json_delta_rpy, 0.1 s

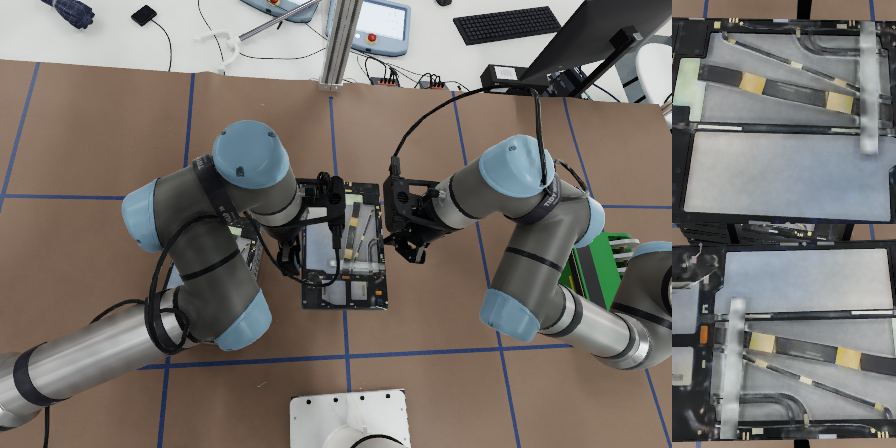R 385 -40 295, 2 25 -97, 100 -5 1, 0. L 388 132 284, -1 -25 -97, -100 3 1, 88. Camera 149 195 980, 36 -18 -92, -7 -98 17

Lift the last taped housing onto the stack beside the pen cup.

{"right": {"position": {"x": -0.7, "y": 5.5, "z": -1.3}, "rotation": {"roll": 0.2, "pitch": 0.0, "yaw": -0.3}}, "left": {"position": {"x": -0.3, "y": 5.6, "z": -0.8}, "rotation": {"roll": 0.0, "pitch": 0.0, "yaw": -0.4}}}
